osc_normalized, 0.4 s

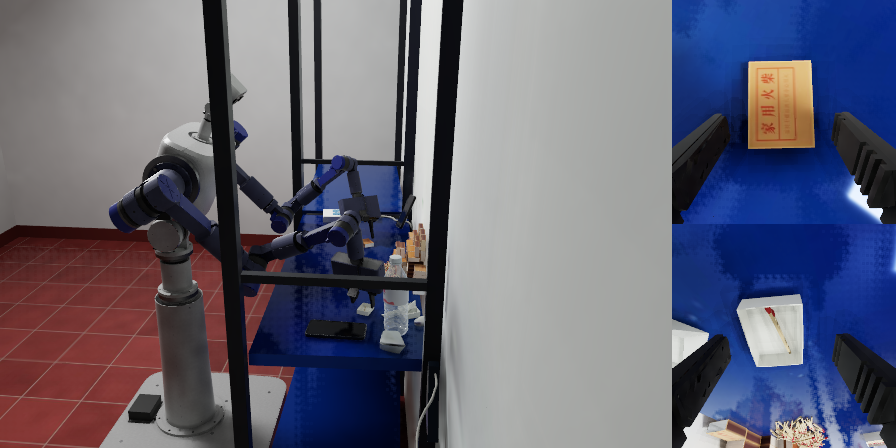R 561 -240 37, 11 24 -96, -91 41 0, 56. L 536 302 28, 22 -45 -86, -90 -44 0, 55. Camera 641 -1775 836, -10 93 -34, 99 10 0

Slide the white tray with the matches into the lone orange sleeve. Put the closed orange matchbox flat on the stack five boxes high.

[-0.015, -0.043, -0.108, 0.003, 0.001, -0.032, -0.38, 0.003, -0.006, -0.052, 0.000, 0.000, 0.000, -0.31]
